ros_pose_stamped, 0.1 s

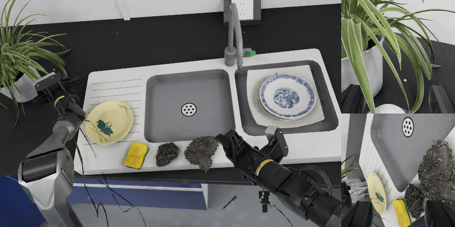R 286 -22 196, 61 57 -54, -38 -39 -84, 42. L 544 555 150, 77 63 -14, 62 -78 -10, 51. Camera 19 -8 855, 48 17 -86, 7 -98 -16
right_pose: {position: {x: 0.2857, y: -0.0217, z: 0.1963}, orientation: {x: -0.809, y: 0.342, z: -0.196, w: 0.435}}
right_gripper: {position: 0.0416}
left_pose: {position: {x: 0.5436, y: 0.5547, z: 0.1503}, orientation: {x: -0.724, y: -0.218, z: -0.605, w: 0.251}}
left_gripper: {position: 0.0510}

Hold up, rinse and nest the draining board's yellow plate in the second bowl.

right_pose: {position: {x: 0.2800, y: -0.0249, z: 0.1761}, orientation: {x: -0.827, y: 0.347, z: -0.182, w: 0.402}}
right_gripper: {position: 0.0423}
left_pose: {position: {x: 0.5418, y: 0.5578, z: 0.1700}, orientation: {x: -0.703, y: -0.212, z: -0.624, w: 0.266}}
left_gripper: {position: 0.0623}
